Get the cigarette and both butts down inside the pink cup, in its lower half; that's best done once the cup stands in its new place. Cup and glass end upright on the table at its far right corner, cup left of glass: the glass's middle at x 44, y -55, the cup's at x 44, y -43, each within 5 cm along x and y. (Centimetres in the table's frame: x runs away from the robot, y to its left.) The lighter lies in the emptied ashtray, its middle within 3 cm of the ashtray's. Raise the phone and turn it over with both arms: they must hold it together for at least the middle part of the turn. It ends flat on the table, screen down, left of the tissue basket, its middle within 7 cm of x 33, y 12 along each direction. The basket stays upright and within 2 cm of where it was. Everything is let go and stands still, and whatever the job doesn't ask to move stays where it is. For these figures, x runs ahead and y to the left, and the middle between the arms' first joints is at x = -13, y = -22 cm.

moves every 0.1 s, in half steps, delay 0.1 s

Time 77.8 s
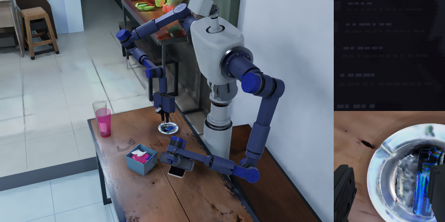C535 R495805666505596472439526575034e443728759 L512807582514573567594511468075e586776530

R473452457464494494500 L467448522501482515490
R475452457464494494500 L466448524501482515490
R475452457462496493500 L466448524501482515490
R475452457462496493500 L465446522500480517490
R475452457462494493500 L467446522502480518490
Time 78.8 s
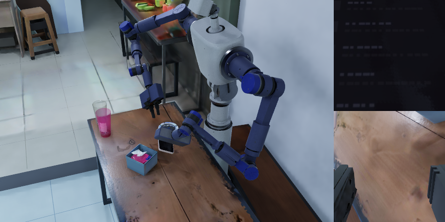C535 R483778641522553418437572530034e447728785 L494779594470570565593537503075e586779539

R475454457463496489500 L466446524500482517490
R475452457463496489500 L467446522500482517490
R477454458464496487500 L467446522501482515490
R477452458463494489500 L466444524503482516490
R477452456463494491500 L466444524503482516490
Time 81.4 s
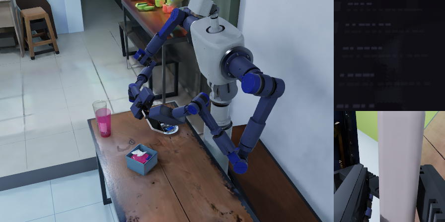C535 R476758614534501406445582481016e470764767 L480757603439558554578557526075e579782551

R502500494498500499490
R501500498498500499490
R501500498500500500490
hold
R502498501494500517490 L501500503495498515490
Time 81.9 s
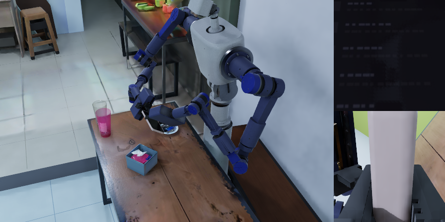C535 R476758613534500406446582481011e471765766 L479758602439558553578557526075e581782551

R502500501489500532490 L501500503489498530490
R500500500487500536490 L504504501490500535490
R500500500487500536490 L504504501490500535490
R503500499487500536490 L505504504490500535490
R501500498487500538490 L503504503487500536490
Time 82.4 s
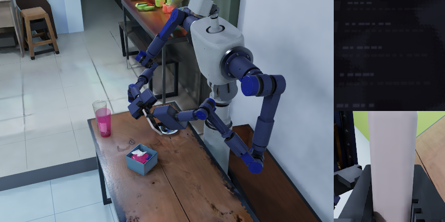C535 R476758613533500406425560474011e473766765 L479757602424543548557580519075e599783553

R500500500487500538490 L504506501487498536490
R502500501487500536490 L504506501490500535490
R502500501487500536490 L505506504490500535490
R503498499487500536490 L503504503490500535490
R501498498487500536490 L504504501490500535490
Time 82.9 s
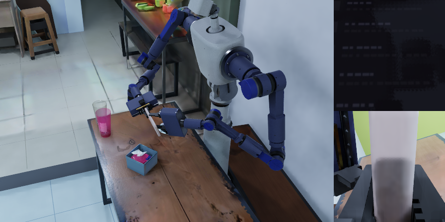C535 R476758613533501406409527468011e477769764 L479758602412520544526596508075e621779553

R500498500487500538490 L502504501489500537490
R502500501487500536490 L501506503490500535490
R502500501487500536490 L502504501488500534490
R501498498487500536490 L502504501487500536490
R501498498487500538490 L501504503489500537490
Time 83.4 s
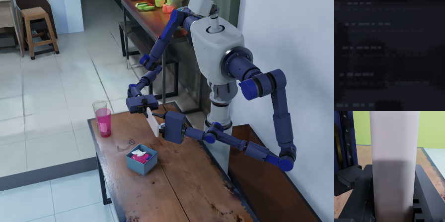C535 R476758613533501406406491467011e480771763 L480758602410494543492600496075e629775547

R500498500487500538490 L502502501489502537490
R502498501487500536490 L500502500487502536490
R503500499487500536490 L499502502487500536490
R503500499487500536490 L499502502489500537490
R500498500487500536490 L497502501489502537490
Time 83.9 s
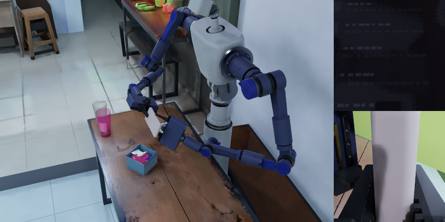C535 R476759613533501405415456470011e483773762 L480758602416469545459590485075e624774541

R500498500487500538490 L497500501487502536490
R503498499487500538490 L497500501487500536490
R503498499487500536490 L497500501487500536490
R500498500487500536490 L497500501487502536490
R500498500487500538490 L496500501487502536490
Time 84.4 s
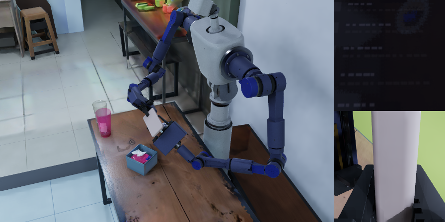C535 R476758612532501405436426477011e485774760 L480759602431448550431568476075e613777539

R502500501493498521490 L497500501493500521490
hold
hold
hold
hold
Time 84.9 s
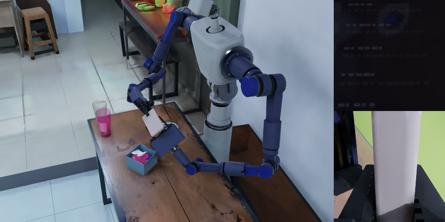C535 R476759613532501405446418480011e486775760 L480759602438442553423558473075e606778539

L500500500500502500514
L500500500500502500508
L507504492489508496506
L515508482479514493500
L513506481481514493500
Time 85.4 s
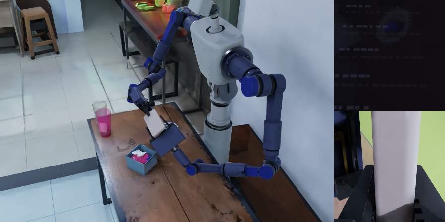C535 R477759613534502406447418479011e486775760 L481759602439446559423558474083e606776534

L510506482477518492500
L512506479469522491500
L510504472467522491500
L510504472467522491500
L507500473467522491500
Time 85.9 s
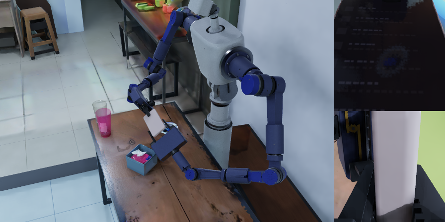C535 R477759613534502406447418479011e486775760 L484761596449468580423559474083e602763512

L507498475467522491500
L504496476468522493500
L501494479468522493500
L498492482467522491500
L497492484467524491500
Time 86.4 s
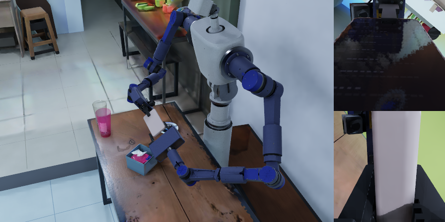C535 R477759613534502406447418479011e486775760 L485761591465497594424559473083e592745495

L496492488468524493500
L494490492468522493500
L493490495467522491500
L493490495467524491500
L492490499468524493500
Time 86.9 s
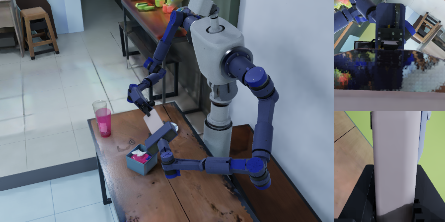C535 R477759613534502406447418479011e486775760 L485759590488527595424559473083e575729488

L491490501468522493500
L492492504471522492500
L492494506475520493500
L494494506480514495500
L494496504484512497500
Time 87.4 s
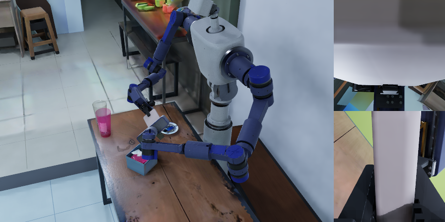C535 R477759613534502406447418479011e486775760 L484758591508550586423558473083e556717490

L496498505487510495500
L495498507487510495500
L496498505487510495500
L496498505489508496500
L496500505494504498500
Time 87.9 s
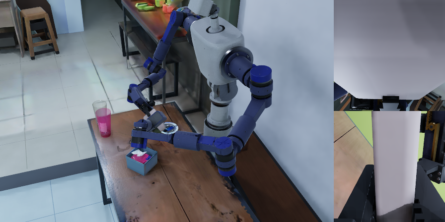C535 R477759613534502406447418479011e486775760 L483758593518560578423558473083e546711493

L497500508496502499500
L497500508
L495500507
L496500505498502499500
L498500506
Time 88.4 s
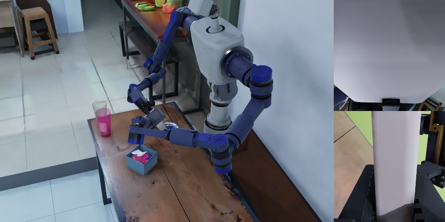C535 R477759613534502406447418479011e486775760 L482758595520562576423558473083e543710495

hold
L500500500500500500460
L500500500500500500460
L499500497500500500460
L499500497500500500460
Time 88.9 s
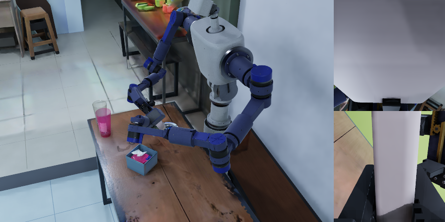C535 R477759613534502406447418479011e486775760 L482758596521562576423558474074e542710496

L501500498498500499460
hold
hold
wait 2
R499500502500500500540
R499500504500500500540
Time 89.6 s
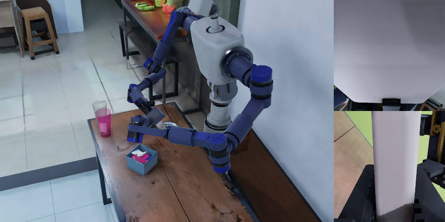C535 R477759613534501406447418480015e486775760 L482758596521562575423558473074e541709496

R495500513500500500540 L501500498
R492500523500502500533
R489502526500502500516 L504500489
R491502525 L507500479
R495502515 L506500483
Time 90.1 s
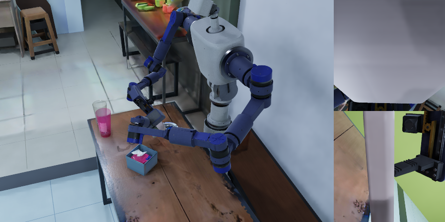C535 R475758617533501406446418480069e486775764 L483758594521563575423558473074e542709495

R493488521 L508486477
R489474532 L512474466
R485468537 L512468460
R487470536 L514468460
R493484521 L509482475
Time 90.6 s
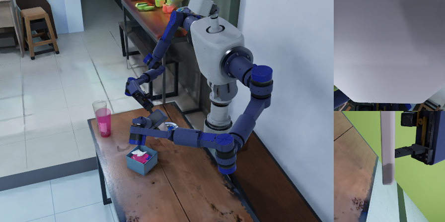C535 R473753624533501405446418480069e484773769 L485753586521563575424558473074e547707492

R495496507 L503494492
hold
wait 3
L491516495502496505490e510510497
L473556480505490515490e529536491
L458610456503482527490e555564488
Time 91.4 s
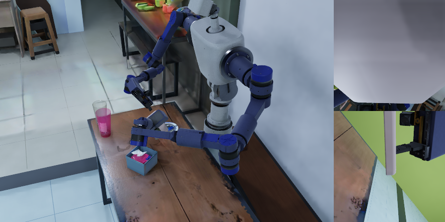C535 R472752626533501405446418480069e484773771 L484754583517562576422556472074e551708490

L454658427498474535490e582580484
L466692397491470539490e605584486
L493708370480472538490e616576490
L523706356471476534490e619560493
L547682360465484528490e609540498
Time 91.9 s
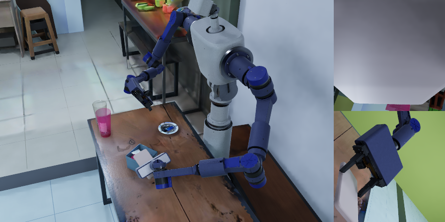C535 R472752626533501405446418480069e483773771 L476799558478569569415522451074e573726487

L556638384468490518490e585522498
L542582428480494510490e553510500
L519532471492498504490e521504501
L504506495
hold
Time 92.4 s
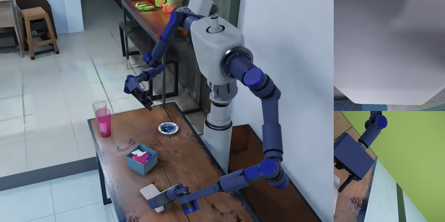C535 R472752626533501405446418480069e483773771 L485824537464577553417501444074e590731487

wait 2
L502506501
L502512501
L500516500
L500516500
L500512500
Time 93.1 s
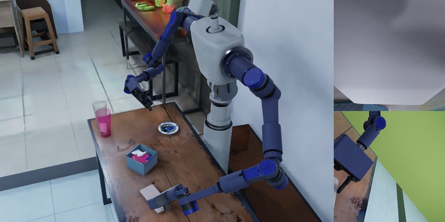C535 R472752626533501405446418480069e483773771 L485825538464576554417501444074e589732487

L500510500
L500506500
L500504500
L500504500498500499514
L500502500498500499508
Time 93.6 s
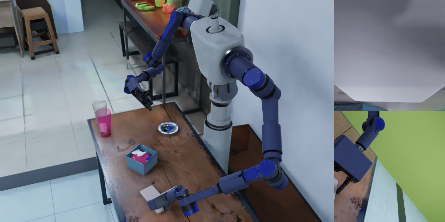C535 R472752626533501405446418480069e483773771 L485826538464576554417501444075e589733487

L500502500500500500506
hold
L500476500
L500452500
L499420497
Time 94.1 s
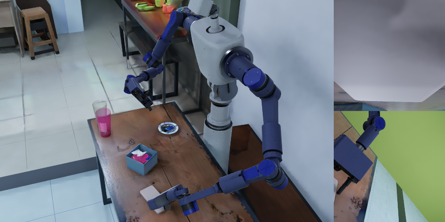C535 R472752626533501405446418480069e483773771 L485824538464577554418501443083e589732487

L499400497
L497436497
L499482497
hold
hold
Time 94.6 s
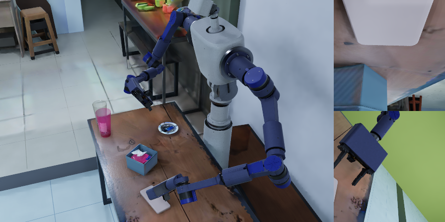C535 R472752626533501405446418480069e483773771 L484810538464576554417501444083e592725484

hold
hold
hold
hold
hold
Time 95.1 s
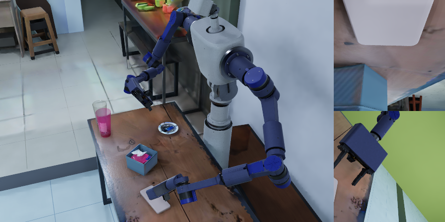C535 R472752626533501405446418480069e483773771 L484810538464576554417501444083e592725484

hold
hold
hold
hold
hold
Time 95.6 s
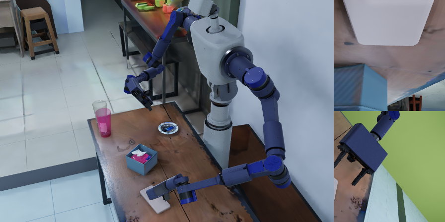C535 R472752626533501405446418480069e483773771 L484810538464576554417501444083e592725484

done
